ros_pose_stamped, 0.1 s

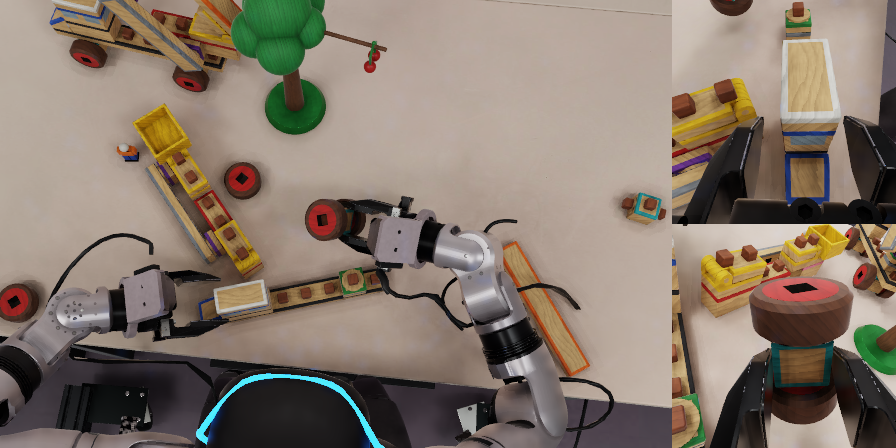R 306 -22 104, 24 90 -36, 92 -10 38, 31. L 194 130 87, 24 -86 -45, -97 -26 -3, 48. Camera 75 -31 917, 27 2 -96, 9 -100 0
right_pose: {position: {x: 0.3056, y: -0.0222, z: 0.1037}, orientation: {x: -0.538, y: -0.624, z: -0.511, w: 0.245}}
right_gripper: {position: 0.0311}
left_pose: {position: {x: 0.1938, y: 0.1305, z: 0.0869}, orientation: {x: 0.671, y: -0.524, z: 0.423, w: 0.310}}
left_gripper: {position: 0.0485}

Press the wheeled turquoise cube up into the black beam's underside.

right_pose: {position: {x: 0.3055, y: -0.0221, z: 0.1036}, orientation: {x: -0.538, y: -0.624, z: -0.511, w: 0.245}}
right_gripper: {position: 0.0000}
left_pose: {position: {x: 0.1899, y: 0.1324, z: 0.0661}, orientation: {x: 0.684, y: -0.524, z: 0.406, w: 0.304}}
left_gripper: {position: 0.0481}
